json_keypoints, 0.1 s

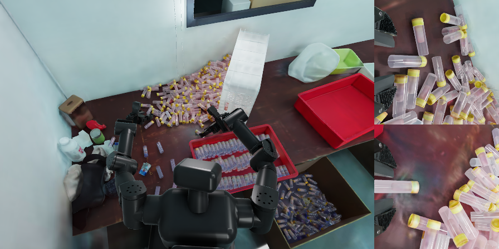R 587 -43 29, 16 56 -81, 77 -58 -26, 34. L 739 355 22, 78 -24 -58, -29 -96 0, 44. Camera -184 32 1234, 57 2 -82, 4 -100 0
{"right": {"points": [568.7, -110.4, 126.1, 566.6, -27.0, 35.7, 608.2, -58.2, 22.0]}, "left": {"points": [645.5, 383.0, 91.2, 730.1, 324.4, 21.8, 748.3, 385.3, 21.7]}}

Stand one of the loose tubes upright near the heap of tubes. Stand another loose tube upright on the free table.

{"right": {"points": [568.6, -108.6, 119.2, 566.6, -25.5, 28.7, 607.3, -56.0, 15.1]}, "left": {"points": [649.8, 382.9, 87.8, 735.4, 328.3, 18.4, 751.3, 379.9, 18.4]}}
